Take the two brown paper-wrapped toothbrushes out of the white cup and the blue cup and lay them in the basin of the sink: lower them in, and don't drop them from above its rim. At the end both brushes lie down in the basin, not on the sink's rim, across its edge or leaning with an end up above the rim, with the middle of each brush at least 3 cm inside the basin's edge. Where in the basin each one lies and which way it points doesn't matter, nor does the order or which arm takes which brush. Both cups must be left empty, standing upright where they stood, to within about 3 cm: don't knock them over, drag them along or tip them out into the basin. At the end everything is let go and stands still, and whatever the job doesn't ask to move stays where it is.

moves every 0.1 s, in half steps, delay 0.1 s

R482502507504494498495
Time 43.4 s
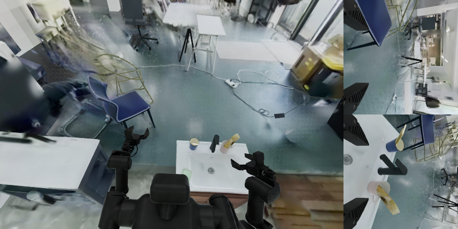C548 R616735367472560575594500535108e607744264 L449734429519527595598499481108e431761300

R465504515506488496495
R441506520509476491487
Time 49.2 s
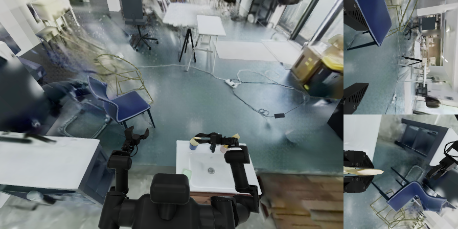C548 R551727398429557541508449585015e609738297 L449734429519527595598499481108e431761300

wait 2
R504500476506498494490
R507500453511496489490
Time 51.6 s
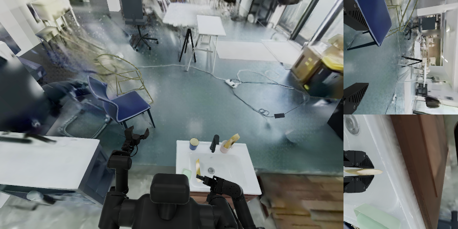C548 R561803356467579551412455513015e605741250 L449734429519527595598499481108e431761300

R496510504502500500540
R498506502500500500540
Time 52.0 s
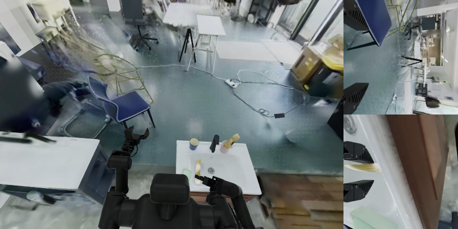C548 R561804357467579552412455513050e605742250 L449734429519527595598499481108e431761300

R498500502500500500506
hold
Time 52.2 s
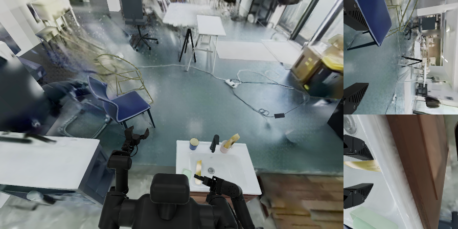C548 R561804357467579552412455513055e605742250 L449734429519527595598499481108e431761300

hold
hold
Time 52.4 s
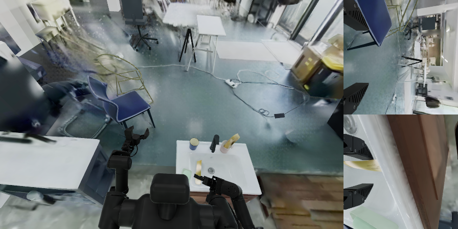C548 R561804357467579552412455512055e605742250 L449734429519527595598499481108e431761300

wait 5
R508488497
R516476493
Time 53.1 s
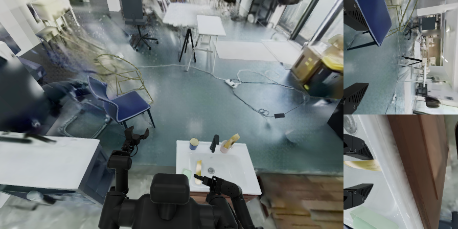C548 R560803357466579551412454513055e605742250 L449734429519527595598499481108e431761300

R540458493
R554446494
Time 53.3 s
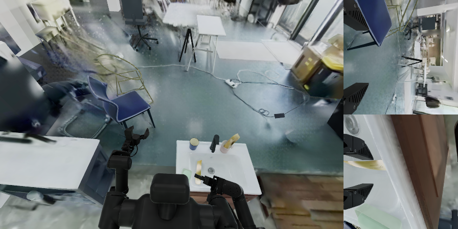C548 R563799356466579551412454513055e607740250 L449734429519527595598499481108e431761300

R581436508504502498500
R596432519
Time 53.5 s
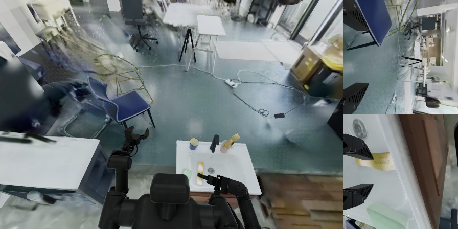C548 R569793356465578552413453512055e611736250 L449734429519527595598499481108e431761300

R606436530512504499500e538458503
R607440538518506501500
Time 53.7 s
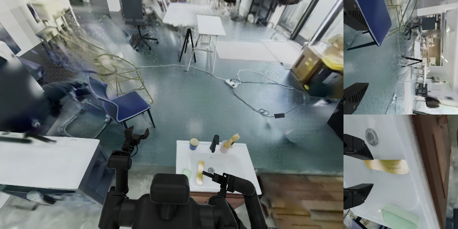C548 R579785360465575556413452511055e614733250 L449734429519527595598499481108e431761300

R607450538520508501500
R606450546526508502500
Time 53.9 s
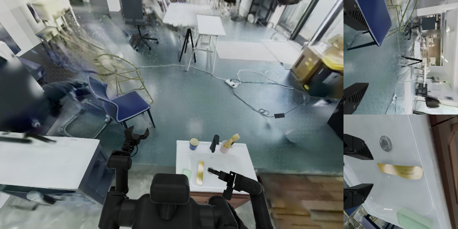C548 R589780364466571561414450509055e616731250 L449734429519527595598499481108e431761300

R604450551530508504500
R602452553532508506500
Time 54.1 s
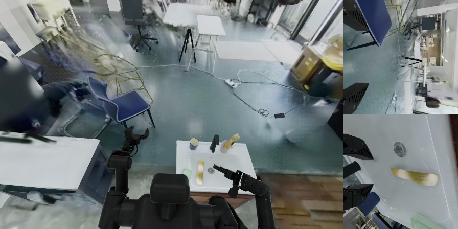C548 R599775369465563569415448505055e616731250 L449734429519527595598499481108e431761300

R603452559537506507500
R601456561539504507500e513488509
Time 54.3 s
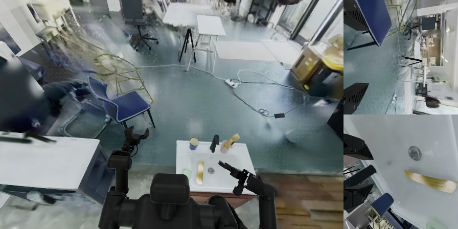C548 R609770375465552578417445499055e616731250 L449734429519527595598499481108e431761300

R597460563541502509500e518490525
R595468561541500509500
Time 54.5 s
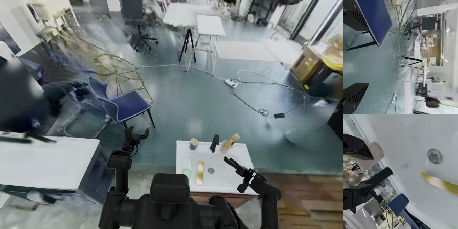C548 R619765382463538585419443490055e617730253 L449734429519527595598499481108e431761300

R591470568539502511500
R590466576539500511500
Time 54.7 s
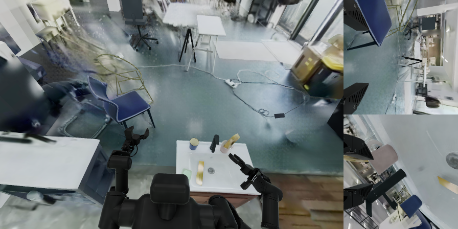C548 R628762388462523590421441482055e619731259 L449734429519527595598499481108e431761300

R575470573533500510500
R563474568525500506500
